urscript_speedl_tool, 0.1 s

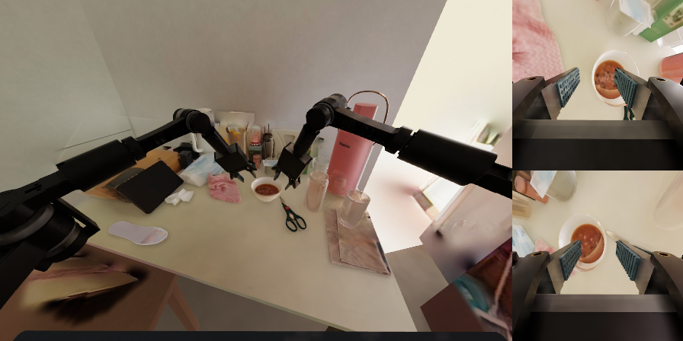R 107 414 565, -13 89 44, 71 39 -58, 53. L -38 418 611, 34 83 44, 92 -39 1, 52. Base. Camera 547, 0 53 85, 100 1 0

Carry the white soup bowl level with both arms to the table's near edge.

speedl(in_tool([-0.061, 0.035, 0.099, -0.02, -0.01, -0.06]), a=5) # right
rq_move(135) # right
speedl(in_tool([-0.029, -0.030, 0.095, 0.02, 0.01, -0.07]), a=5) # left
rq_move(136) # left
set_base([0.000, 0.000, 0.00])
